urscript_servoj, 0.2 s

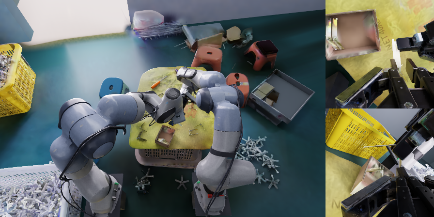R joints -1 52 8 -89 32 65 -16, 388 -105 117, -90 43 -10, 26 71 66, 1. L joints -47 7 -2 -133 1 150 69, 363 -122 146, 12 -12 -99, 86 -49 16, 22. Camera -190 -26 1188, 52 -1 -85, -2 -100 0
servoj([-0.0121, 0.9057, 0.1364, -1.5458, 0.5585, 1.1373, -0.2772]) # right
rq_move(251) # right
servoj([-0.8277, 0.1261, -0.0420, -2.3250, 0.0199, 2.6197, 1.2077]) # left
rq_move(192) # left

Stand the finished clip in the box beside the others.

rq_move(255) # right
servoj([-0.8270, 0.1213, -0.0456, -2.3260, 0.0208, 2.6164, 1.2043]) # left
